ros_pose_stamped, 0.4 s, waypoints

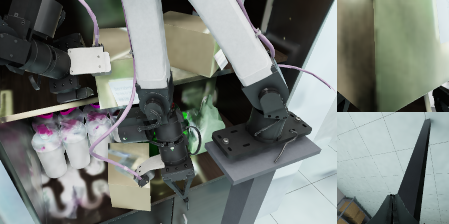R 35 -163 312, -37 -9 -92, 89 -32 -33, 0. L 286 -23 512, 53 -58 -62, -70 12 -70, 85. Camera -287 29 830, 72 -33 -61, -40 -92 3
right_pose: {position: {x: 0.0345, y: -0.1629, z: 0.3124}, orientation: {x: -0.793, y: -0.576, z: 0.183, w: 0.073}}
right_gripper: {position: 0.0000}
left_pose: {position: {x: 0.2860, y: -0.0232, z: 0.5115}, orientation: {x: -0.507, y: 0.745, z: -0.429, w: 0.063}}
left_gripper: {position: 0.0854}

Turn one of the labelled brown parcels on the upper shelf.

right_pose: {position: {x: 0.0061, y: -0.1963, z: 0.2994}, orientation: {x: -0.845, y: -0.448, z: 0.238, w: 0.170}}
left_pose: {position: {x: 0.2928, y: -0.0269, z: 0.5153}, orientation: {x: -0.513, y: 0.746, z: -0.420, w: 0.054}}
left_gripper: {position: 0.0845}
